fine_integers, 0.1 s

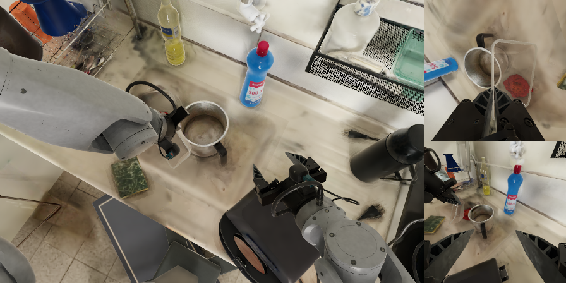R 407 -81 287, 56 63 -54, 75 -67 -1, 78. L 403 179 212, 45 -2 -89, -78 48 -41, 1. Camera 191 -45 867, 32 17 -93, 47 -89 0
40747,-8058,28741,-22439,-10005,-12179,7811,40313,17927,21155,-13808,23478,-3557,78

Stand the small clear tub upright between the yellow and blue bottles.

40738,-8049,28747,-22443,-10000,-12165,7884,42580,18423,22556,-9001,25483,-2106,0
